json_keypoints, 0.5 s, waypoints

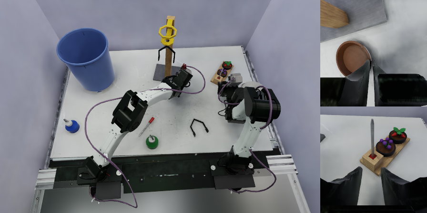R 442 -340 70, 99 7 -9, 7 -100 0, 36. L 439 -67 29, 67 -11 -73, -44 -85 -28, 4. Camera -158 35 957, 47 -2 -88, -5 -100 0
{"right": {"points": [323.0, -347.8, 81.7, 440.3, -312.0, 70.3, 444.1, -367.7, 70.4]}, "left": {"points": [358.4, -53.2, 116.6, 433.7, -76.9, 25.5, 444.6, -56.1, 32.3]}}

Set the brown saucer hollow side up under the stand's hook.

{"right": {"points": [334.8, -346.8, 80.1, 452.1, -311.1, 68.5, 455.9, -366.0, 68.5]}, "left": {"points": [358.8, -52.6, 115.5, 429.3, -85.4, 21.0, 450.7, -43.8, 35.1]}}
